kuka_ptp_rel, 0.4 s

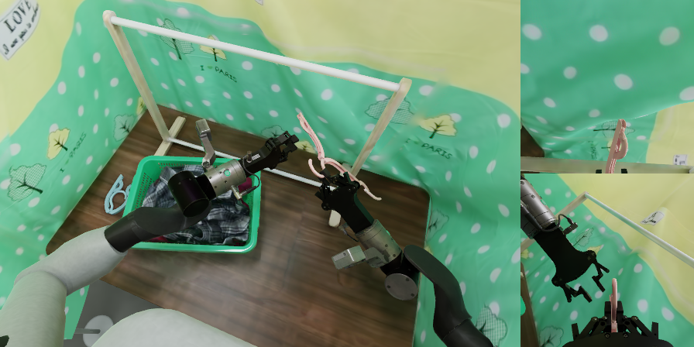R joints 38 58 -72 -101 -3 -31 -26, 450 -59 292, 53 80 29, 37 -52 77, 5. L joints -20 39 38 -110 -135 -3 13, 518 29 275, 76 -64 -6, 7 -1 100, 24. Camera 126 -18 844, 46 14 -88, 30 -96 0

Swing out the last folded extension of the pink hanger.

R: PTP_REL {A1 -0.30, A2 0.37, A3 -0.47, A4 1.71, A5 -7.95, A6 1.20, A7 -1.79}
R: GRIP(0.0)
L: PTP_REL {A1 -0.52, A2 1.21, A3 -1.72, A4 2.89, A5 -0.09, A6 7.85, A7 1.34}
